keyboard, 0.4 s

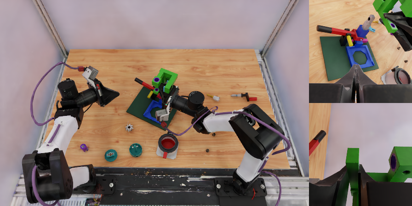R 4 749 534, -88 0 47, 0 -100 0, 14. L -171 739 498, 78 17 60, 61 -41 -68, 0. Camera 954, -2 86 52, 100 2 0

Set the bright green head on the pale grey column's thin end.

R> a1 f10 s2 x14
